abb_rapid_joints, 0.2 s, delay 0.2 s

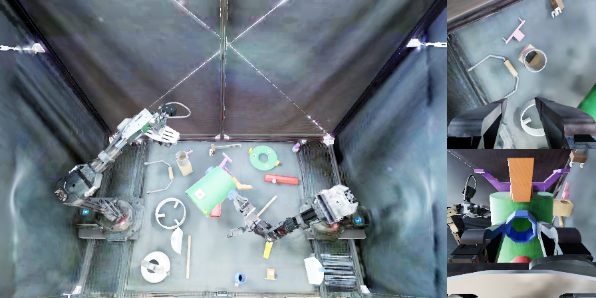R joints 19 13 43 -112 79 56, 59 -41 192, 72 69 4, 7 -2 -100, 42. L joints 46 -7 -7 0 98 -24, 235 235 317, 8 -7 -99, -38 -93 4, 31. Camera -248 10 1228, 45 -1 -89, 0 -100 1
T_ROB_R: MoveAbsJ [19.1,13.0,42.6,-112.0,78.8,55.5], vmax, fine, tool0;
T_ROB_R: g_MoveTo 41.7;
T_ROB_L: MoveAbsJ [45.7,-6.5,-7.5,-0.1,97.6,-23.6], vmax, fine, tool0;
T_ROB_L: g_MoveTo 30.7;

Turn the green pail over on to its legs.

T_ROB_R: MoveAbsJ [29.5,21.4,35.3,-96.3,89.0,100.6], vmax, fine, tool0;
T_ROB_R: g_MoveTo 0.0;
T_ROB_L: g_MoveTo 30.8;
